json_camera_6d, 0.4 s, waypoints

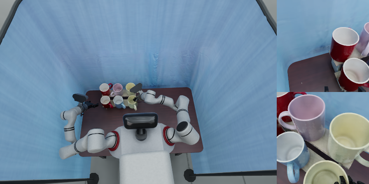R -19 48 1368, -30 7 95, 77 -57 29, 6. L -358 89 1295, 20 -15 97, 95 26 -15, 62. Camera 1387, -1 -46 -89
{"right": {"position": [-0.019, 0.048, 1.368], "rotation": [-0.557, -0.822, -0.118, 0.773, -0.565, 0.287], "gripper": 0.006}, "left": {"position": [-0.358, 0.089, 1.295], "rotation": [0.230, -0.953, -0.199, 0.953, 0.262, -0.155], "gripper": 0.062}}

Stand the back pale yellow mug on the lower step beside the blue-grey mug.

{"right": {"position": [-0.027, 0.045, 1.366], "rotation": [-0.556, -0.821, -0.126, 0.773, -0.567, 0.286], "gripper": 0.000}, "left": {"position": [-0.358, 0.089, 1.295], "rotation": [0.230, -0.953, -0.199, 0.953, 0.262, -0.155], "gripper": 0.063}}
